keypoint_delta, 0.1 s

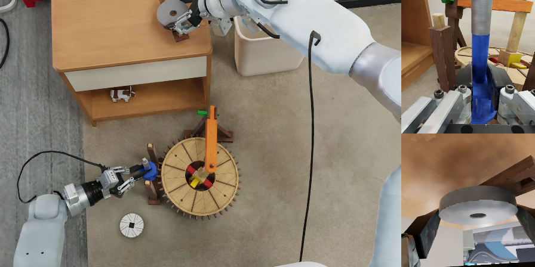R -66 945 646, -64 71 30, -42 0 -91, 80. L -154 1269 346, 87 18 47, 48 0 -88, 15. Camera 1443, 0 94 34, 100 0 0

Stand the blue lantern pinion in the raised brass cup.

R500500500483500463517500537 L506498502492500513506500487
